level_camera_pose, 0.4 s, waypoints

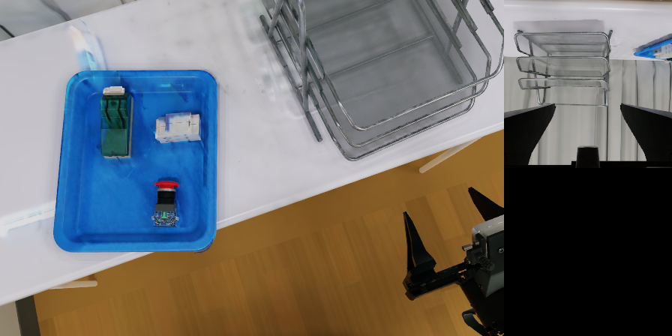R 233 560 80, -32 30 90, -94 2 -34, 86. L -197 500 -98, -32 15 94, -95 3 -32, 86. Camera 749, 0 97 23, 100 0 0
R558640270468530590406502466086 L451625225468515594405503468086

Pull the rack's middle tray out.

R533657283474551582405501469086
